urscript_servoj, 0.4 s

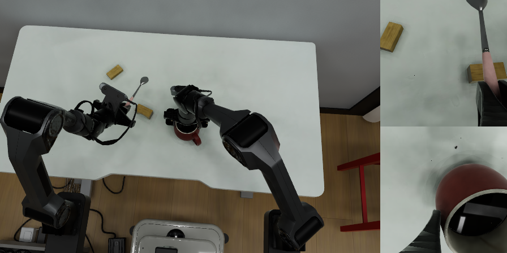R joints 40 140 -90 -2 47 43, 319 -12 81, 0 0 -100, 0 -100 0, 82. L joints -14 118 -33 10 -29 1, 347 192 117, 58 -29 -76, -44 -90 0, 12. Camera -26 -32 1151, 30 1 -95, 7 -100 1
servoj([0.7016, 2.4507, -1.5744, -0.0367, 0.8149, 0.7516]) # right
rq_move(45) # right
servoj([-0.2420, 2.0540, -0.5725, 0.1787, -0.5121, 0.0163]) # left
rq_move(225) # left

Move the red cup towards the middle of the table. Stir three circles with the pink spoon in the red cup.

servoj([0.7017, 2.4447, -1.5760, -0.0361, 0.8197, 0.7514]) # right
rq_move(0) # right
rq_move(255) # left
